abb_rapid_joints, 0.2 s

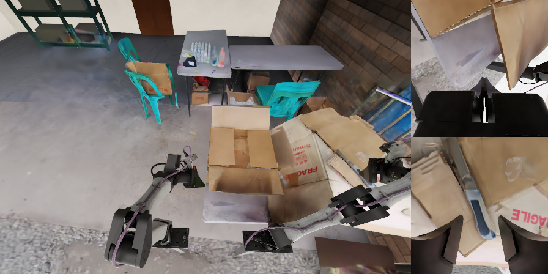R joints -71 134 150 -87 -44 -74, 250 -658 308, 73 1 -68, 13 -98 13, 60. L joints -8 70 34 -20 47 -13, 218 70 185, 28 -77 -57, -29 -64 72, 0. Camera -93 44 958, 62 2 -79, 4 -100 0
T_ROB_R: MoveAbsJ [-70.9,134.3,150.2,-86.5,-44.0,-73.9], vmax, fine, tool0;
T_ROB_R: g_MoveTo 59.6;
T_ROB_L: MoveAbsJ [-8.1,70.3,33.9,-20.1,46.7,-13.2], vmax, fine, tool0;
T_ROB_L: g_MoveTo 0.0;

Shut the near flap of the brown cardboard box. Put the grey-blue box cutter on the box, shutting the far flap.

T_ROB_R: MoveAbsJ [-71.3,134.3,149.1,-86.1,-45.6,-75.0], vmax, fine, tool0;
T_ROB_R: g_MoveTo 60.0;
T_ROB_L: MoveAbsJ [-10.3,70.2,33.5,-17.9,45.4,-15.9], vmax, fine, tool0;
T_ROB_L: g_MoveTo 0.4;
